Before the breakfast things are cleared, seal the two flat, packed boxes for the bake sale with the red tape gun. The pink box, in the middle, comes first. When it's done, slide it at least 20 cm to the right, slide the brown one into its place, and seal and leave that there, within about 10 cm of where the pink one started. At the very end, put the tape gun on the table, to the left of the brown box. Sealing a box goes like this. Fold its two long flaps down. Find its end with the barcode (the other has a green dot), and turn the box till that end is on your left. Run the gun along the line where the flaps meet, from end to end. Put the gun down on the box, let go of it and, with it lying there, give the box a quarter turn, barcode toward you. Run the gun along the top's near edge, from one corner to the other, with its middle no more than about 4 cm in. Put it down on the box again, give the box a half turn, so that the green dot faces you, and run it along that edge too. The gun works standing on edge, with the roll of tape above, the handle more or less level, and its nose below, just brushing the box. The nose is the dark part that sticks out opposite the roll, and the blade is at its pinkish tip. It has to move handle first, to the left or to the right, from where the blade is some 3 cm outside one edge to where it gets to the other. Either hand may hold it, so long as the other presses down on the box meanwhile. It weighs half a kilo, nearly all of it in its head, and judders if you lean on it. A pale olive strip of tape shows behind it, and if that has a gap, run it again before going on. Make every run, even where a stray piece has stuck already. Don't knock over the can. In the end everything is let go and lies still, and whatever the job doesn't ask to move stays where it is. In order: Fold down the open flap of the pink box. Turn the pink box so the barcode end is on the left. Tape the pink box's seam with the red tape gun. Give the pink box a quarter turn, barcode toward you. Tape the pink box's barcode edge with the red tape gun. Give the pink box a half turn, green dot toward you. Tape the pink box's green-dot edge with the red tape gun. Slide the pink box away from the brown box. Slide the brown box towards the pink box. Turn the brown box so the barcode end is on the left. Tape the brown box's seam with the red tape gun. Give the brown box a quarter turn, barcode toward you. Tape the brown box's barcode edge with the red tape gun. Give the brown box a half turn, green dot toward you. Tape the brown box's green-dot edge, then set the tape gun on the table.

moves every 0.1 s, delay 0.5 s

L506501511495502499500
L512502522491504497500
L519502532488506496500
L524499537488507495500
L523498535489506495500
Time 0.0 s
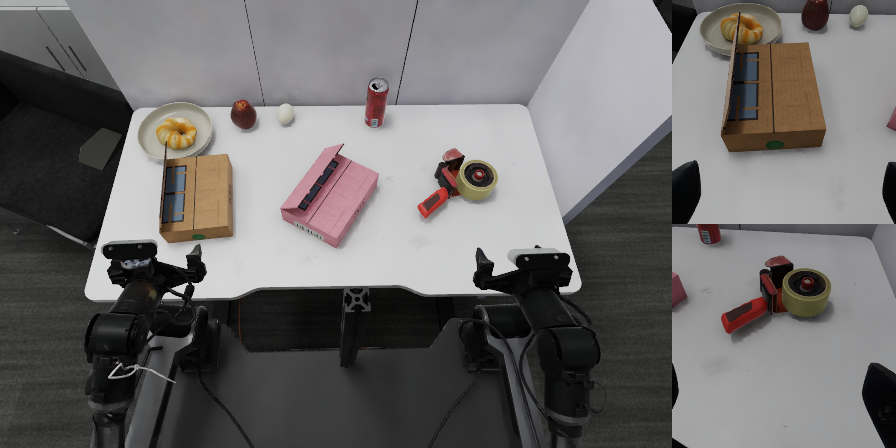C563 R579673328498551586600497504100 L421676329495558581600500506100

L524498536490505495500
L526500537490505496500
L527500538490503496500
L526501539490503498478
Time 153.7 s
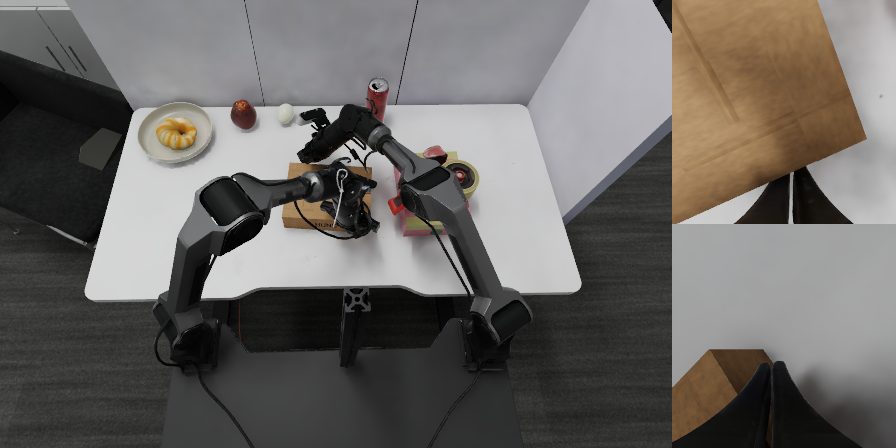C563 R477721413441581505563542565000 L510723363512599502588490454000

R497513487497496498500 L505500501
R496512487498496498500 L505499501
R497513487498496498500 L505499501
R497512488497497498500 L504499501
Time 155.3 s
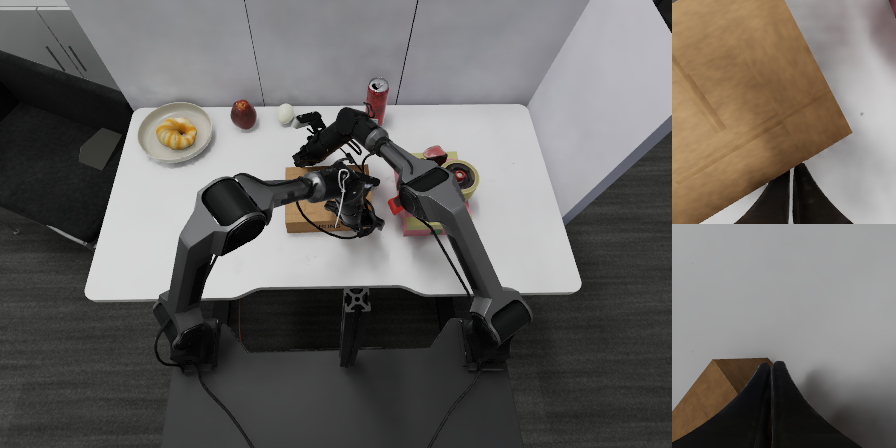C563 R473721410438578502560546565000 L514723364517599504588487455000

R501507495
R501507495
R501507495
R501507496
R501507495
R501507495
R501507496
R501506496
R501506496
R501506496
R501506496
R501495502
R500484508499500500500
R501472515504502500500
R503460523510504502500
R503460524511504503500
R505456528517504503500 L500489494
R507451532524504503500 L501478488
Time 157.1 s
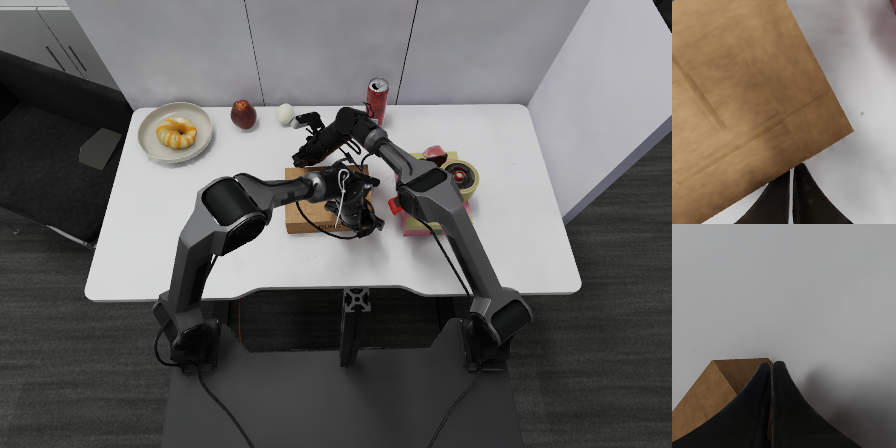C563 R473721409438579500559546566000 L514723364517599504588487455000

R510449532530503502514 L497467482500498498500
R511446533533502502507 L494461477499495496500
R509448533528503504500 L494472483499496497500
R511447531528502503507 L489483490498492495500
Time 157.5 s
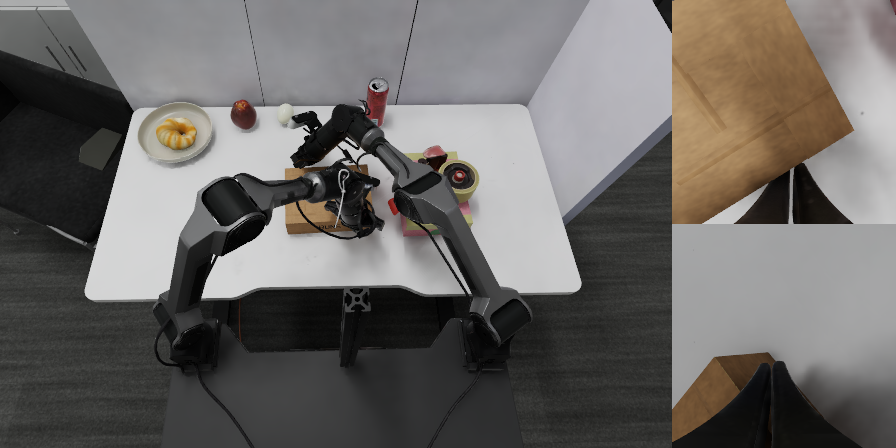C563 R473721409442582498560543568000 L514723364517599504588487455000

R515446528529501502510 L484490494498487492500
R519444524531498500515 L480493497498482489500
R520442522532497499511 L480493501498480487500
R523442518532496498514 L481494502499479487500
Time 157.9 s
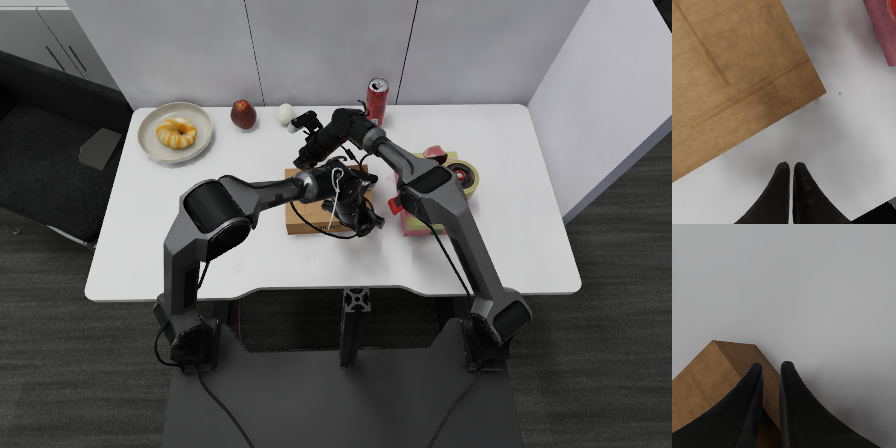C563 R476718409447584510558528577007 L513713360520598505590484459000

R524443515531495498509 L482495502499479487500
R528444512527493496511 L482495502500479487500
R531445510523491494507 L482495503500479486500
R535447508518492491511 L482495503501480486500
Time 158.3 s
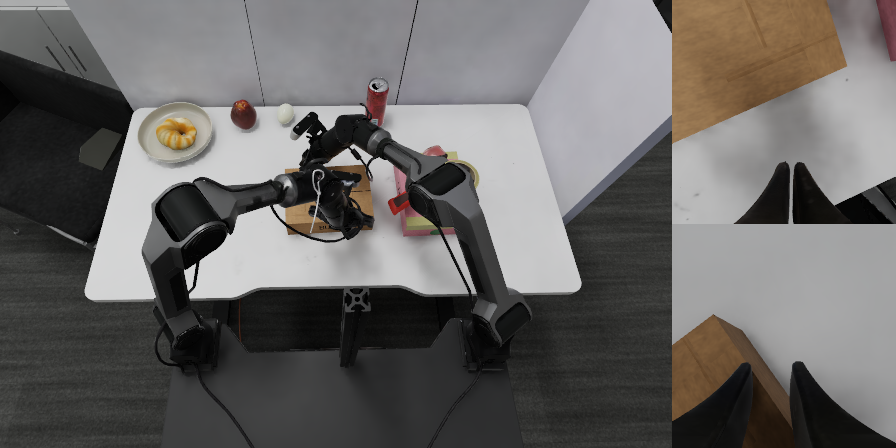C563 R480715407450584521552510585022 L506711358526596507593477472000

R539449506514493490508 L482495503502480487500
R529455509511497494500 L489495503502486491500
R531458508511497494507 L490494503502487492500
R535459506511497493507 L488494503502485491500
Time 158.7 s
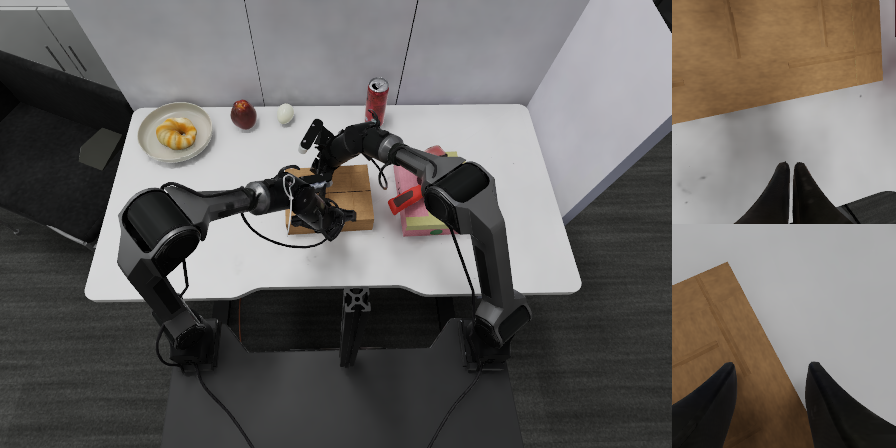C563 R488711403456585530539488591038 L499710358536592513593465495000

R532460508511498495500 L489495502502487492500
R532460506513497495507 L488496503502486492500
R534460503515495494507 L487495503502484491500
R529462505515496496500 L488495503502486492500
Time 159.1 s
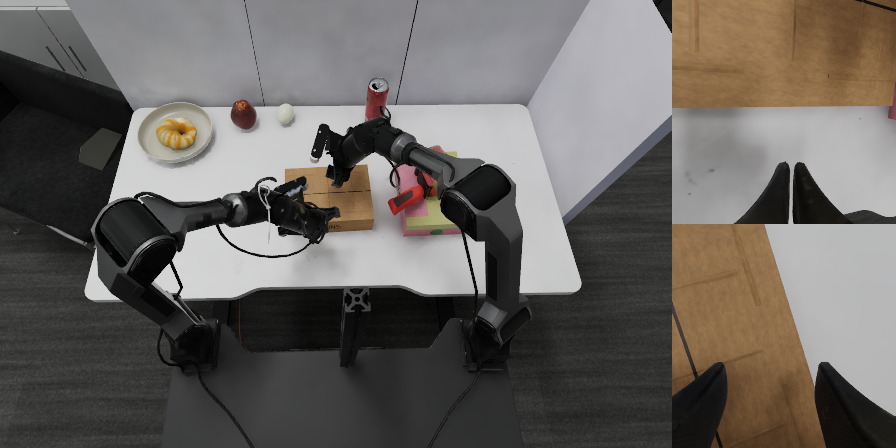C563 R497706398466590528523479595049 L493710358543588522588454512000

R529461503515495496500 L487495503502486492500
R530461499514494495500 L486495504502485492500
R527462500514495496500 L487496503502487494500
R529463500513494495500 L485495504503486494500
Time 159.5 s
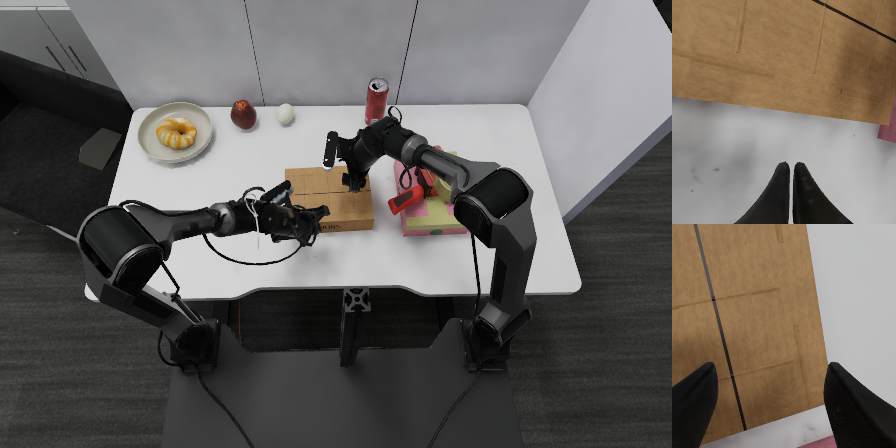C563 R508703392477593527511474596058 L489709358546584530581447524000

R531465498513494494500 L483495503503484493500
R527467501513495496500 L486495503502485493500
R528472502513494494500 L484495502502483493500
R530477502512492491500 L482495502502482492500
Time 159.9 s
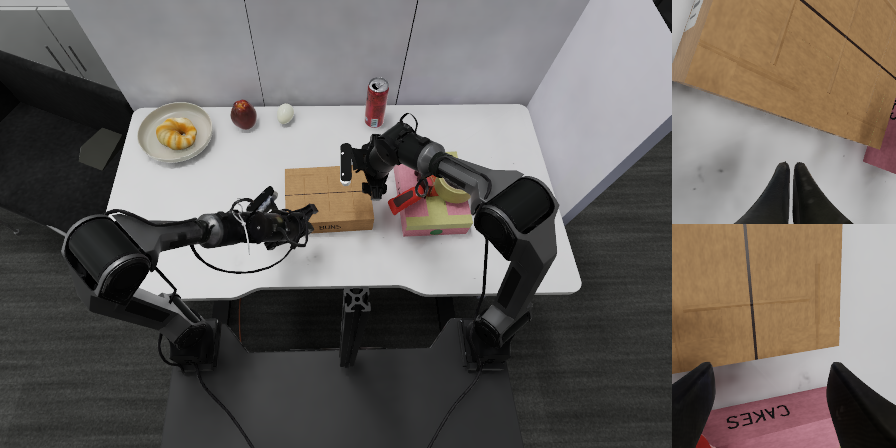C563 R519700386486594530497469595060 L484709358546580539571440537000

R531484503512490489500 L478495501502480492500
R530488504512489489500 L477495501502479492500
R527492506511488489500 L477494501502479492500
R524494508511487490500 L476495501502478492500
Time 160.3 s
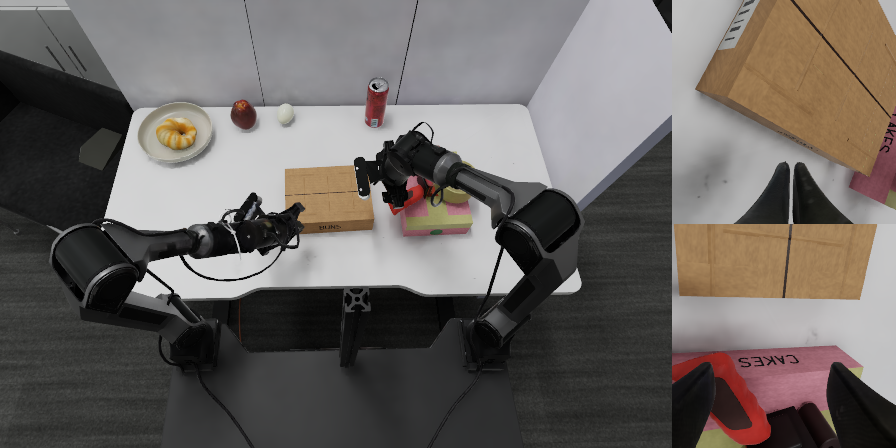C563 R529698381496594533483467593060 L478708359544575549560435547000

R516498514510490494500 L476495500502478492500
R508500519510493500500 L477495500502479492500
R498495522511496505500 L484496500501485494500
R494490521510498508500 L485496500501487495500
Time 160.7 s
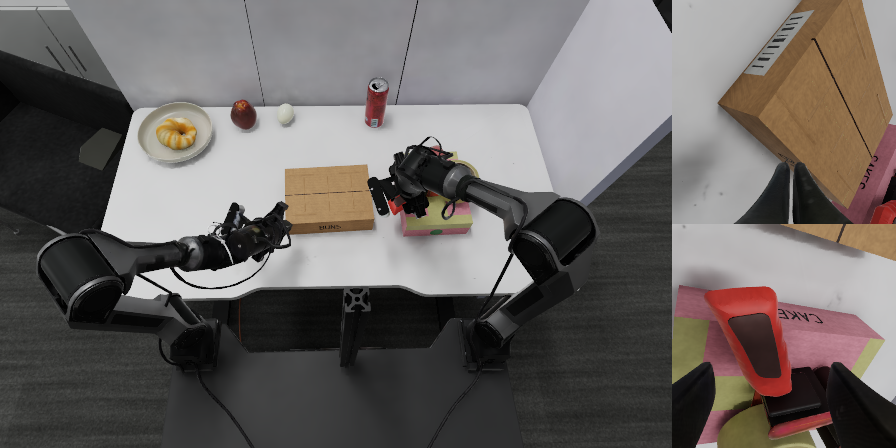C563 R541701376510593536463470588060 L471707359537571560542430558000

R493485520509500509500 L486496499501488495500
R492483519509502509500 L486497499501488495500
R492483518509502509500 L489498499501491497500
R492483518508502509500 L491498499501492497500
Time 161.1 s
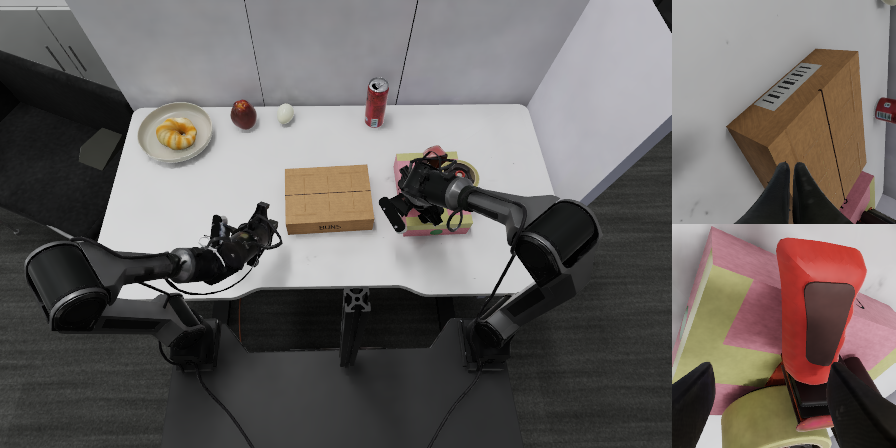C563 R549706374519590538448477582060 L463706359527567569521426564000

R492483518508502509500 L492498499501493498500
R492484516507501508500 L492498499501493497500
R494486511506501506500 L492498499500492497500
R496491506504501504500 L492498499500492497500
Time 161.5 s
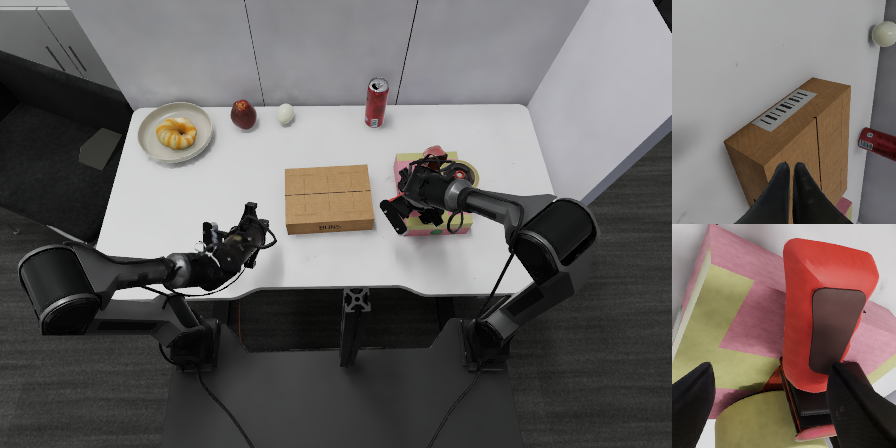C563 R549707375519590540446476580060 L459705359521565573508424565000

R499495503 L494498499501495498500
R500498502 L497498499501497499500
hold
hold
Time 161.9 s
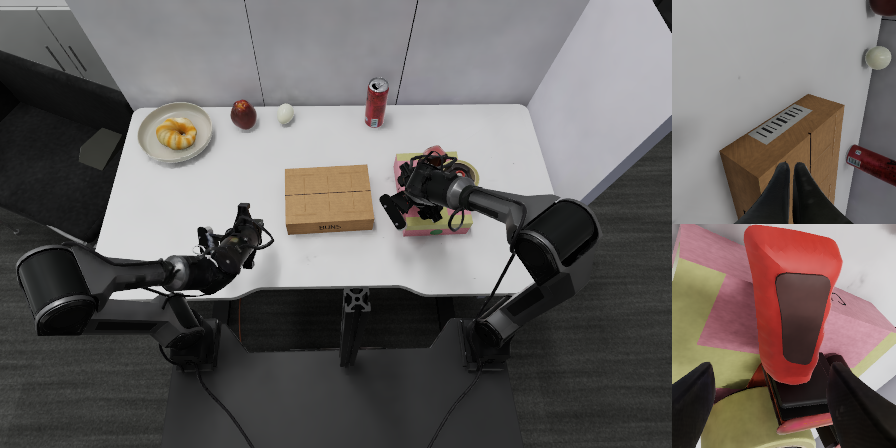C563 R548705378515589543448470580060 L456704359516564576500424564000

hold
hold
hold
hold
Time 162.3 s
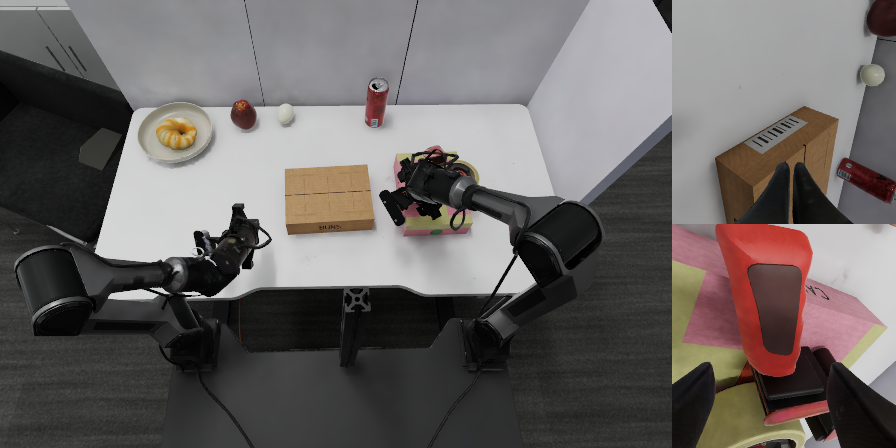C563 R547703379513588545450466580060 L454704359513563577494423564000

hold
R501509504
R502519508
R503527511500500500494
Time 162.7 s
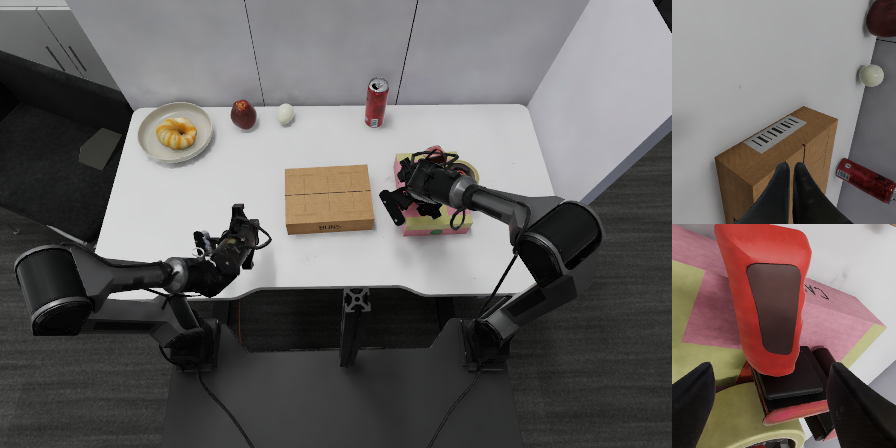C563 R547703379513588546449466579060 L454704358512563577493423564000

R504533510499500499494
R504531507498500499493
R504526504498499499495
R504520502498500499495
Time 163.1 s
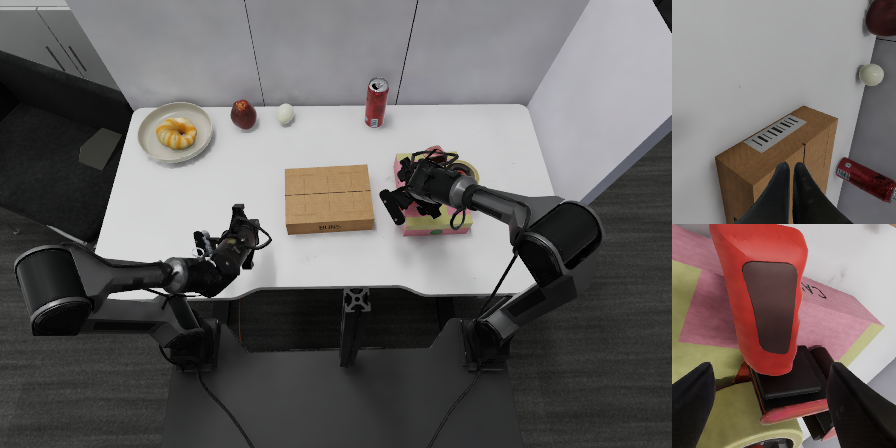C563 R547704380513588547450465579060 L454704358513563577494423564000

R503517500
R503511497498500499493
R502505495498500499494
R502504494497500499460
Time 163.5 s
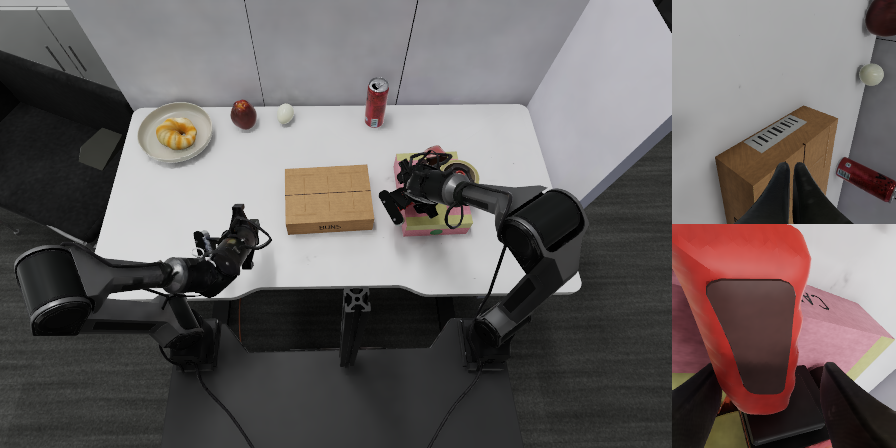C563 R547711384512587547449464579052 L454704358513563577494423564000

R502504495497500499460
R502503496498500499468
R502503496498501499468
R502503496498501499469
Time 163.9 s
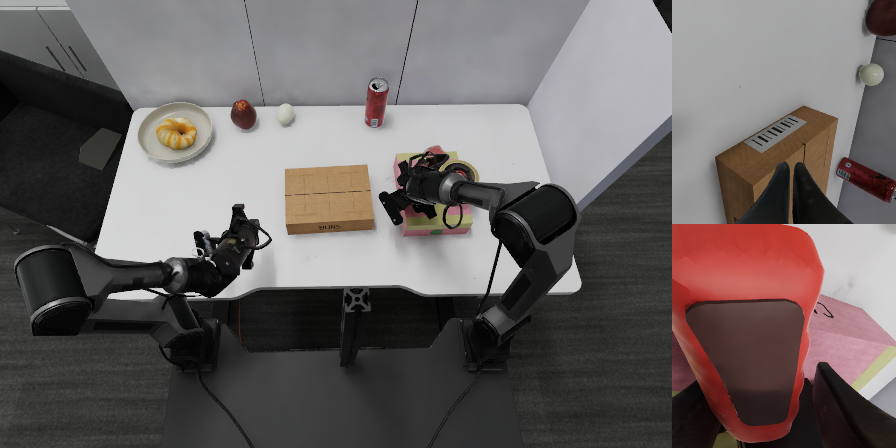C563 R548714386512587548449464578044 L454704358513563577494423564000

R502497497
R501490499500500499490
R501481500
R501472501
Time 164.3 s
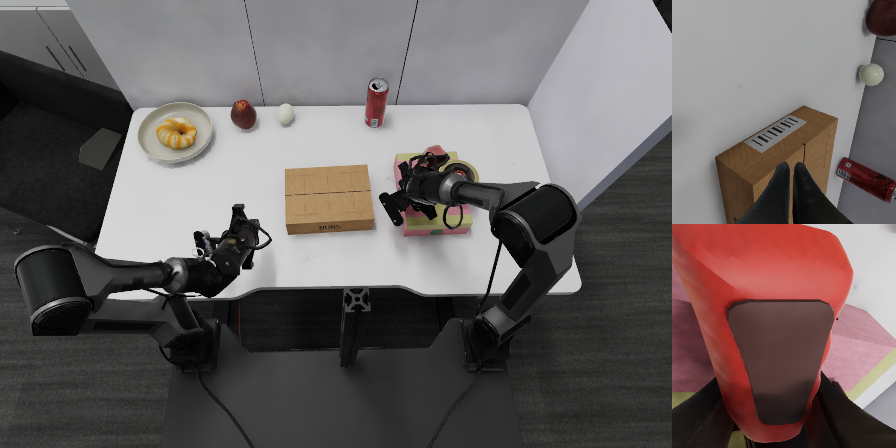C563 R548715385512588547449465578032 L454704358513563577494423564000

R501466501
R499462502
R499470503503498499490
R499479504503498499490
R499486504503498499490
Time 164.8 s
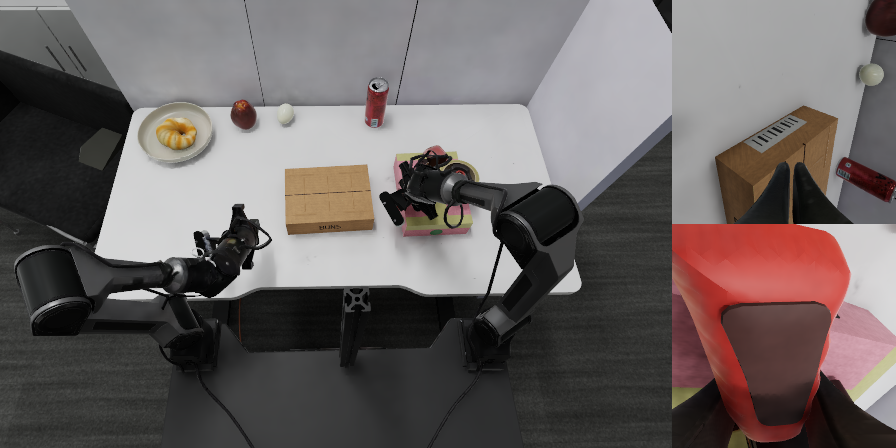C563 R548713384512589545450466580032 L454704358513563577494423564000

R499487505503498499490
R498487505503497500490
R498487505503497500490
R498489505503498500490
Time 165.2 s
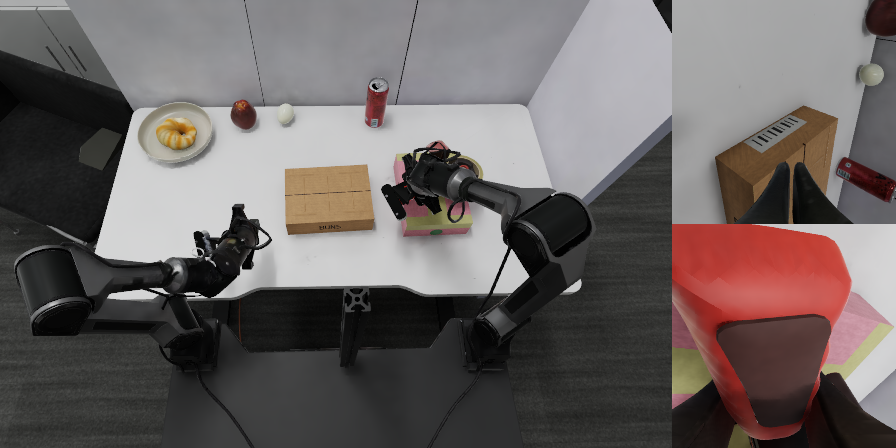C563 R549706384513589544451467581032 L454704358513563577494423564000

R499493504
R500497502
hold
hold
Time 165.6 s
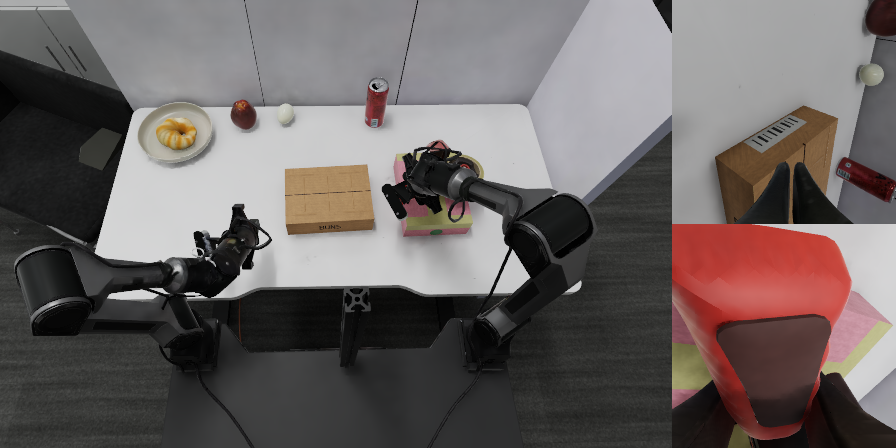C563 R549705384513589544450467580032 L454704358513563577494423564000

R495493501500506505490
R490487500500512510490
R485483500499516514490
R483482498499518516490
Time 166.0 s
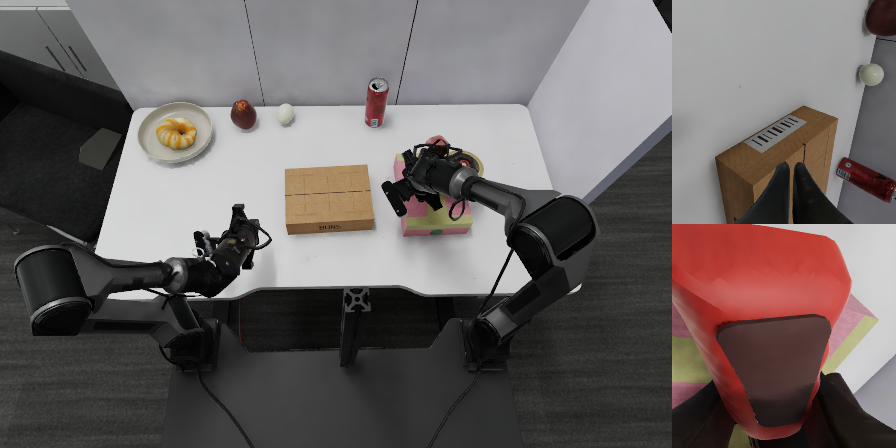C563 R548703384512588546450466579032 L454704358513563577494423564000

R483483498498519517490
R483483498497519518490
R482483498497519518490
R481483498497519518490
R482483498497519519490
